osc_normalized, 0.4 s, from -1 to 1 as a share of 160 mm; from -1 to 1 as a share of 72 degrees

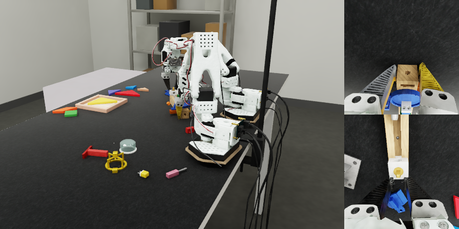R 256 -202 42, -1 2 -100, 79 61 0, 8. L 140 -67 18, 16 -21 -97, 79 61 0, 25. Camera -224 738 340, 42 -84 -35, -89 -45 0

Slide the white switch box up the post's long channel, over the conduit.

[-0.042, 0.051, -0.005, 0.013, 0.038, -0.001, 0.87, 0.000, 0.000, 0.002, 0.000, 0.000, 0.000, 0.67]
